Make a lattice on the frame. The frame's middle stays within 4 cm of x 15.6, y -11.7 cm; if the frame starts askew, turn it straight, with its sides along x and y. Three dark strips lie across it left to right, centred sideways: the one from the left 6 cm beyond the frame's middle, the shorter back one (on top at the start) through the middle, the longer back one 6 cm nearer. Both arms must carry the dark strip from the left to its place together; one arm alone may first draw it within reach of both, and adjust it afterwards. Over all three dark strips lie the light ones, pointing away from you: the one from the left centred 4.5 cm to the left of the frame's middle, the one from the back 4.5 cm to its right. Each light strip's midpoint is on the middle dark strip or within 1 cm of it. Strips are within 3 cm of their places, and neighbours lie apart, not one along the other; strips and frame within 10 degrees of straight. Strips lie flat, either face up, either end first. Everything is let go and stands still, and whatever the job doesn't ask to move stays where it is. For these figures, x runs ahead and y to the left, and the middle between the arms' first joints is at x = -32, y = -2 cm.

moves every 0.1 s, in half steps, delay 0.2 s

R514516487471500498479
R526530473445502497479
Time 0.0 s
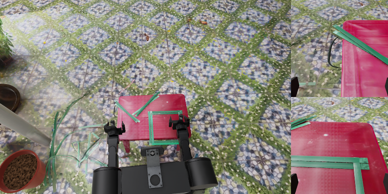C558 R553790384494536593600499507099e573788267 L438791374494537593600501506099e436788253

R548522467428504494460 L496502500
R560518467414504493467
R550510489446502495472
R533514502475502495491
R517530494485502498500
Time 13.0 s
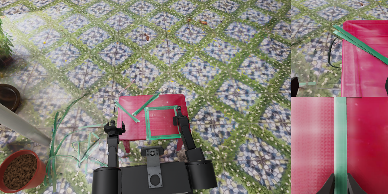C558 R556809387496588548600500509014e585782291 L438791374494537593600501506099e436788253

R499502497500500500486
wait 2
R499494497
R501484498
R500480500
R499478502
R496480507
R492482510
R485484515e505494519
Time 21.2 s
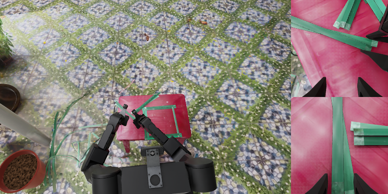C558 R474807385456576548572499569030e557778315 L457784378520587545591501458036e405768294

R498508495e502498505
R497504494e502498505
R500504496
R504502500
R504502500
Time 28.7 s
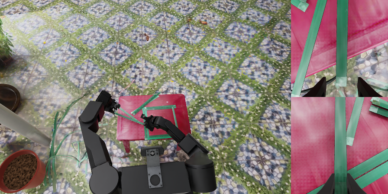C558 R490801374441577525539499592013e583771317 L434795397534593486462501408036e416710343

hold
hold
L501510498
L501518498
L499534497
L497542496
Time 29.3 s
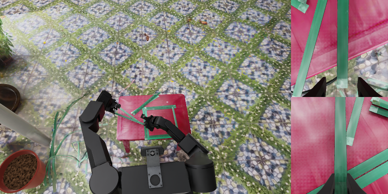C558 R490801374441577525539499592013e583771317 L435796398534593486461501408036e417711343

L496538495
L495530497
L494514499
L494506499
L494504499
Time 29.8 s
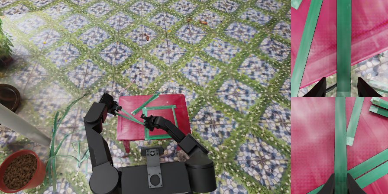C558 R490801374441577525539499592013e583771317 L436803397534593486461500408036e420715344

L494502499
L494504499
L497504498
L497504498498500499464
L498502499498500499464
L496502500501500503479
L500500500500500500488
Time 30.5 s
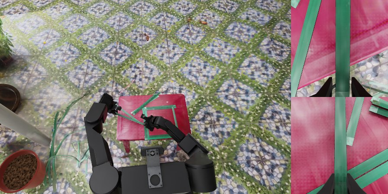C558 R490801374441577525539499592013e583771317 L435804397535593485461500408018e421716344

L500500500501500498488
L498498499501500498488
L500498500
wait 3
R510500503502498501490 L505500498500496500490
R519500506502496501490 L512498500
R543498517500492500490 L534498501501492498490
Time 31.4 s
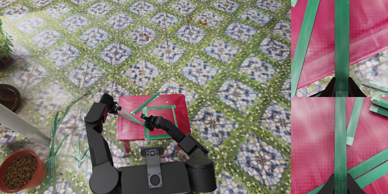C558 R490801374441577525539499592013e584771318 L435804397534593485461500408014e421716344

R565496527500488500490 L553496504501488498490
R583494540501486498490 L571490508502486497490
R593496543501484498490 L578490507502484497490
R606496548501484498490 L592492508504484497490
R612498549499482497490 L600492505504482497490
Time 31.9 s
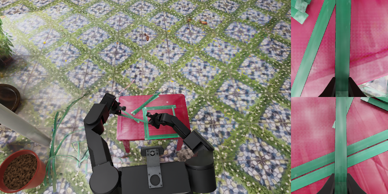C558 R502801378438576519529500596013e592764321 L444804396534593488472498404014e419719343

R618498552499482497490 L607492505503480495490
R618498555499482497490 L607492505504478493490
R617500554500482496490 L607494505504478493490e526566482
R613502552498484495490 L606496502502478492490e532552488
R600504547495486497490 L594492504503484499490
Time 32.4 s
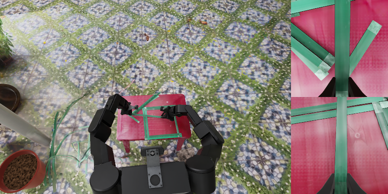C558 R530799390435576506506498600014e602748330 L470804395536593496492499400014e422735338

R597506540495488497490 L593488506504486497490
R581508531495490497490 L580490504504488497490
R566508525495492497490 L568492501502490497490
R549516516496496495490 L550498500502494497490
R536520509497500494490 L534504501502496497490
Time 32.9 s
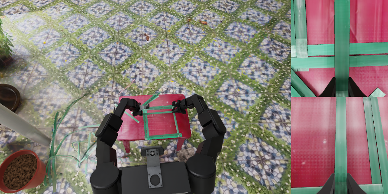C558 R548798400434575497492497600013e602735339 L488804395536593502507500400014e429744336

R520526502e489480516 L520510502
R513528501496502495490e488484514 L513516498
R517524498497500494490 L513506501
R512520500 L511502504
R510516499 L510500503
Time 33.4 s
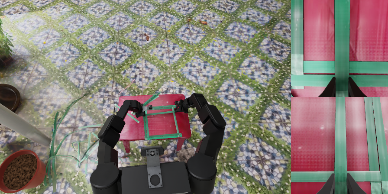C558 R551801401434575495490498600013e599728344 L491807395537593504509500400014e431747335

R510512499 L510498503
R509512500 L510496503
R509510500 L507496504
R509510500499502497515 L507494504502502501515
R509506500499502497515 L509492505502502501515
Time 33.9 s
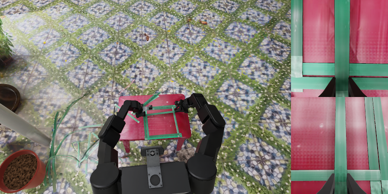C558 R551802401435575495490498600013e599728344 L491808395537593504509500400014e432747335

R507504499499502497513 L508494502500502500513
R494496499 L508496502
R492494498 L505496503
R494494499 L500494504
R496494500 L500494504
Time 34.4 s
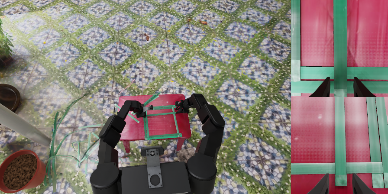C558 R553804401437578495491499600027e598728344 L493808395538593503509500400027e432747336

R495484502
R497476501
R502462501503512499500
R513454501503526495500
R527460497502552492500e582546415
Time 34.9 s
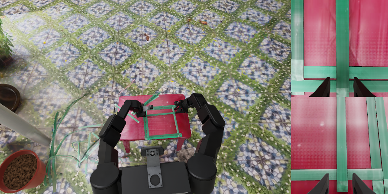C558 R551800401438578496494500600027e602731340 L492807396537593503509500400027e432746336

R530474492500572488500e585542401
R542488471493582476505
R522474464492588482505
R501458466492586486505
R488448473493586492500
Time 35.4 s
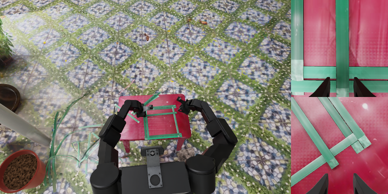C558 R561797402458586528557501582029e615740324 L493807396538593503509500400027e432746336

R491454479491578495500
R479464484491570500500
R475478488492548502500
R476484494495528504500
R493488501499516502500
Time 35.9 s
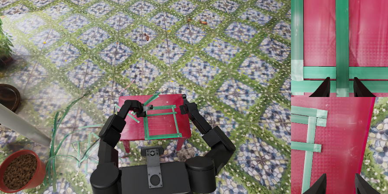C558 R565789396495593535599499516033e614749316 L493807396538593503509500400027e432746336

R489492503e500490512
R487494502e501488510
R494492503
R502490505
R503490504
